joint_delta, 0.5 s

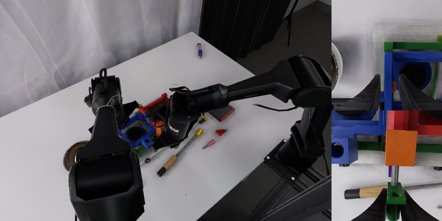R joints 45 112 -82 -6 60 53, 259 4 82, 13 1 -99, 3 -100 0, 16. L joints -28 115 -93 2 63 -28, 401 123 108, 15 -2 -99, 4 -100 3, 23. Camera 0 227 697, 49 -37 -79, -60 -80 0

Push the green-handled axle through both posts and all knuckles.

R487518472501510487485 L500500500500500500499
